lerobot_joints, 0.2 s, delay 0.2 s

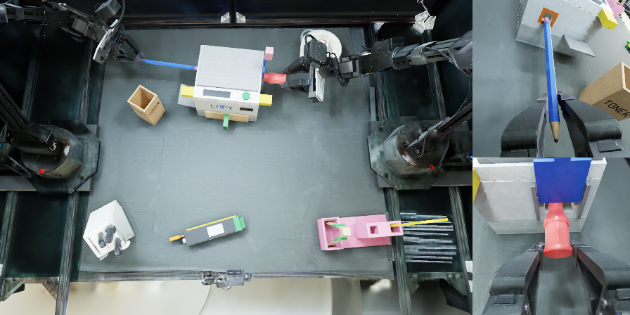R joints -52 5 56 116 43 -150, 201 -140 74, 10 86 -50, 99 -11 0, 28. L joints 84 19 34 -63 77 113, 261 252 78, -32 -85 -42, -88 11 45, 10. Camera -236 -4 906, 25 0 -97, -1 -100 0
{"right_j1.pos": -52.1, "right_j2.pos": 4.8, "right_j3.pos": 55.9, "right_j4.pos": 116.1, "right_j5.pos": 42.9, "right_j6.pos": -149.7, "right_grip.pos": 46, "left_j1.pos": 84.0, "left_j2.pos": 19.0, "left_j3.pos": 33.9, "left_j4.pos": -63.5, "left_j5.pos": 77.0, "left_j6.pos": 112.9, "left_grip.pos": 16}

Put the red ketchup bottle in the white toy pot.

{"right_j1.pos": -54.2, "right_j2.pos": 3.6, "right_j3.pos": 58.0, "right_j4.pos": 114.9, "right_j5.pos": 43.9, "right_j6.pos": -150.1, "right_grip.pos": 21, "left_j1.pos": 84.2, "left_j2.pos": 19.0, "left_j3.pos": 34.5, "left_j4.pos": -63.6, "left_j5.pos": 77.0, "left_j6.pos": 113.1, "left_grip.pos": 0}
